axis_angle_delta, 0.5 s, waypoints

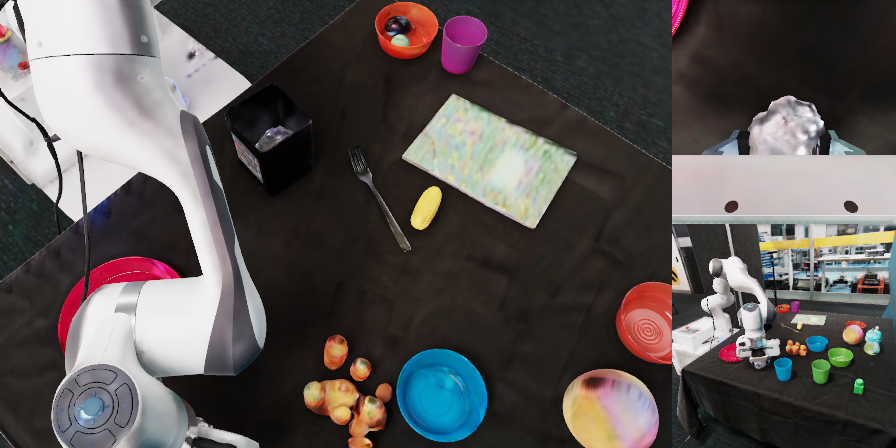R 560 -348 36, 1 0 -100, 87 50 1, 54. Camera 749 -270 775, -31 34 -89, 74 67 0

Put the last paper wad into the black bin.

position: -0.5 0.7 8.4; rotation: -0.45 0.86 0.24 0.5; gripper: 5.0
